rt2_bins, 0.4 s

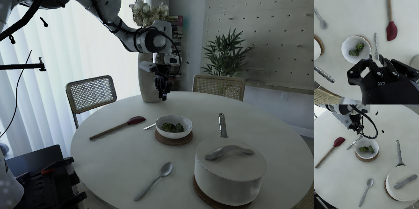R 675 110 172, -1 0 -100, 14 99 0, 32. Camera 173 -576 487, 52 76 -39, 82 -57 -1

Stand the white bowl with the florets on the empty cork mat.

1 128 128 128 128 128 128 162
